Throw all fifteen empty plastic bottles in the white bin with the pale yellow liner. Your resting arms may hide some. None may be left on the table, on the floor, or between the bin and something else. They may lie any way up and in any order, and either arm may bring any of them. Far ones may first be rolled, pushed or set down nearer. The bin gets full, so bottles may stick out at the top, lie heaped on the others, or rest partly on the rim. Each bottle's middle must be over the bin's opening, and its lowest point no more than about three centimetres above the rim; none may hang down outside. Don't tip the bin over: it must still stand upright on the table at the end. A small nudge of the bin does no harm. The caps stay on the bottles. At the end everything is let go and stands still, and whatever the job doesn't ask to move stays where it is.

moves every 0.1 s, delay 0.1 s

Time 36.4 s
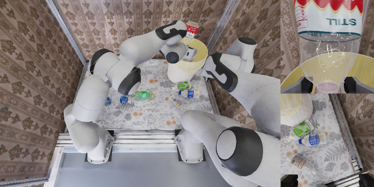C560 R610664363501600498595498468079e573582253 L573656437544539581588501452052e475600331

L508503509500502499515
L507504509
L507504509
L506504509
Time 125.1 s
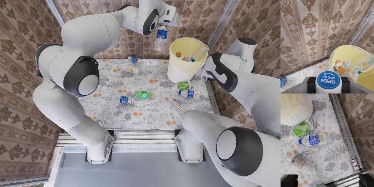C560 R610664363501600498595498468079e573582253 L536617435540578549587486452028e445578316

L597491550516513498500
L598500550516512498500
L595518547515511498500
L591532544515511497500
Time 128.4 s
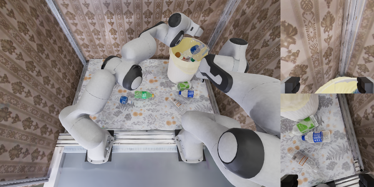C560 R602668363503600494598496478079e575582254 L582637461557555561573501431077e474619347

R445553511492463500500 L396490445492502508500
R446554511491462500500 L391513435489503510500
R447554510491461500500 L387528430489506511500
R447554509490461500500 L382533427489507512500
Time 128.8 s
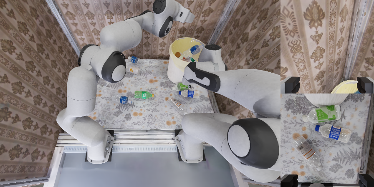C560 R586681365507599487599495513079e580577264 L560615458559550563574498433077e458596339

R449552507491464501500 L380534425491509514500
R451550506491467501500 L384534425492509515500
R457544504493473501500 L390528428494510515500
R461538504494478501500 L396509435497510513500
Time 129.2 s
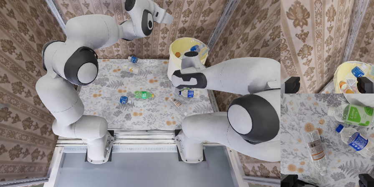C560 R571694365513597482588497547079e581572280 L529614447562556556569495428077e440579322

R468531503496483501500 L400493441498511511500
R473525503497487501500 L402485445499511509500
R480519503498491501500 L403484448499511507500
R485514503499494502500 L405485451498511505500
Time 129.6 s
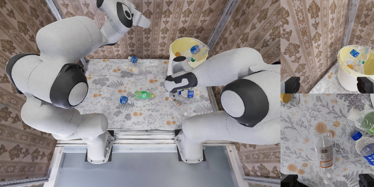C560 R562703364517596479579499561079e579571291 L495609434562562549562500422077e436572297

R490510503500496502500 L408486453498511504500
R493507503500497502500 L411486456498511503500
R495506503500497502500 L413486458498511502500
R495505503501497502500 L415486460498511502500
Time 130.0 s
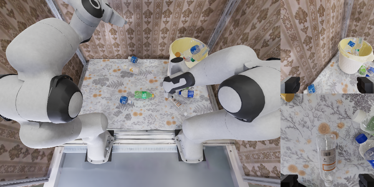C560 R561704364517596479578499562079e578571294 L469602427563564544557500418077e434572285

R495505503 L415486463498510502500
R495505503 L416485466499509502500
R496505502 L424484470499508501500
R497504501 L432484474499507500500
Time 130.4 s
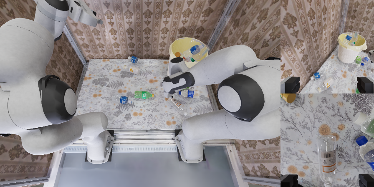C560 R560705364517597480577500564079e578571295 L436596418564566540553500415077e431572281

R499503501 L447487478499506500500
L457489483499506500500
L470493488499506500500
L478496491499507500500
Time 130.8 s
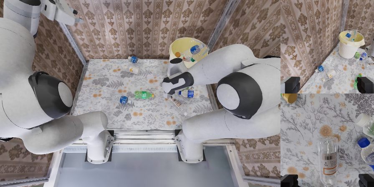C560 R559706364516597480577500564079e578571296 L420591413564566540553501415077e429572281

L488498493499507500500
L494500493499507500500
L500501493499506500500
L503501492499506499500
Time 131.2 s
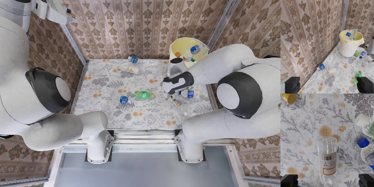C560 R560706365516597480577500564079e578571296 L414590413564566540552501415077e427571283

L505501492499506499500
L506501491499506499500
L506502492499505499500
L506502492499505499500
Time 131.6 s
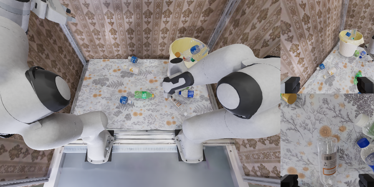C560 R560706365516597480577500564079e578571296 L413590413564566539552500414077e427571283

L504501493500504500500
L503501495500503500500
L503500497
L503499499
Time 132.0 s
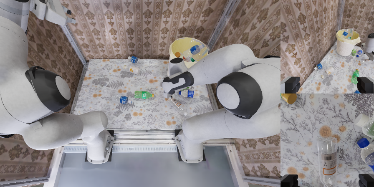C560 R560706365516597480577500564079e578571296 L414591411566566536548500412077e427571283

L502499500
hold
hold
hold
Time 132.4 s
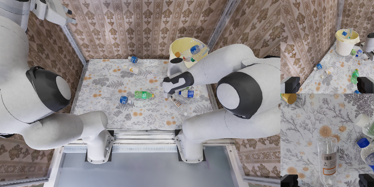C560 R560706365516597480577500564079e578571297 L414591411566567535548500412077e427571283

hold
R500508498
R501518497
R501533495
R502547494499499499500
R504557492
R506562493
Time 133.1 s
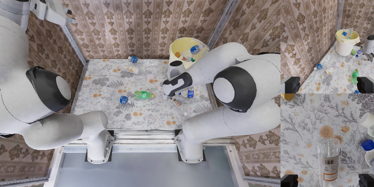C560 R559712364516597481576501565079e576572303 L414590411566567535548500412077e427571283

R506557494
R506551495
R504540498
R503530501
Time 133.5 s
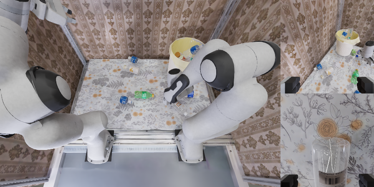C560 R561726361517596480575501566079e573575319 L415590411566566536548500412077e427571283

R501521503
R500515503
R499510503
R499508503
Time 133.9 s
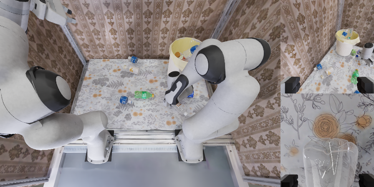C560 R562731361517596479575501566079e572578327 L415590411566566536548500412077e427571283

R499506503502501500495
R499505502502501500495
R499505501501501500491
R499505501501501500491
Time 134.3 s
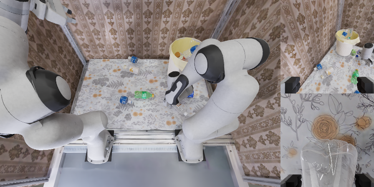C560 R562732361517596480575501566070e572579328 L415590411566566536548500412077e427571283

R499505501501501500495
R499504501500501500491
R500503501500501500491
R501501501500501500491
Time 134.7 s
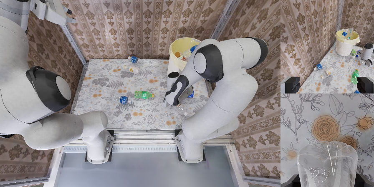C560 R561733361517596480576500565056e572579329 L415590411566566536548500412077e427571283

R501501501500500500491
R501501501500500500495
R501501501500500500495
R501501501500500501495
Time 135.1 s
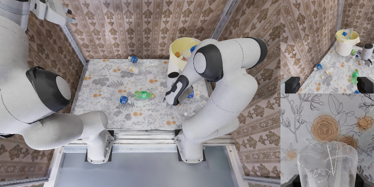C560 R561733361517596480576500565055e572579329 L415590411566566536548500412077e427571283

R501501501500500501506
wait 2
R499490503501501501500
R498478504502503501500
R494459510505506501500
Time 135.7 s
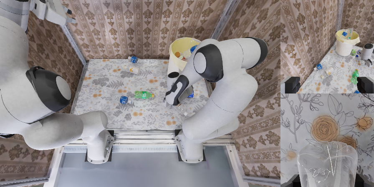C560 R561733362517597481577500564055e572578326 L415590411566566536548500412077e427571283

R491440513507509501500
R488422519510512500500
R486409522512515500500
R483406526515518501500
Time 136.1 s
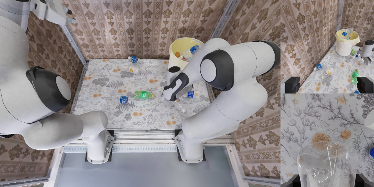C560 R558721368514598486583496555055e574575316 L415590411566566536548500412077e427571283

R481407527516521501500
R478413529517523501500
R476418530517524502500
R476424532517525502500
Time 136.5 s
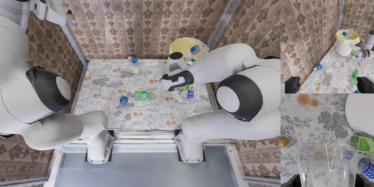C560 R553695381512599502593488535055e577571293 L415590411566566536548500412077e427571283

R477428534517526502500
R480432537517527502500
R483434540517527502500
R486434542517527501500
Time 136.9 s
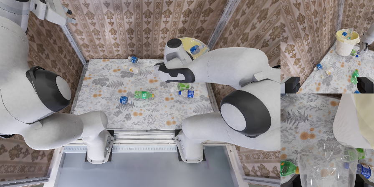C560 R546675394511598519599488507055e577572285 L415590411566566536548500412077e427571283

R488435543517527500500
R490434544517527500500
R491434545516527500500
R496433545516527500500
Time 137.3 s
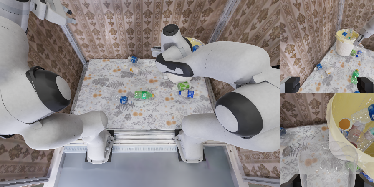C560 R542656408516592535597492477055e574572285 L415590411566566536548500412077e427571283

R501432546516526500500
R512430542515526501500
R521428538515525501500
R535429528514524501500
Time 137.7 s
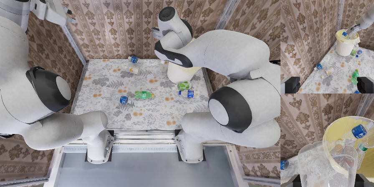C560 R544636423525585547588501452055e571572288 L415590411566566536548500412077e427571283

R546431519514523500500
R560443507512520500500
R570454496511519500500
R576483484507513499500
